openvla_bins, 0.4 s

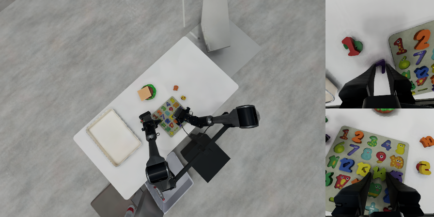R 110 40 924, -43 -19 88, 56 -82 10, 35. L -76 123 921, 0 12 99, 89 -46 6, 26. Camera 943, 0 -12 -99

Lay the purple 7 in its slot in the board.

133 114 116 115 144 135 154 128 128 128 128 128 128 53
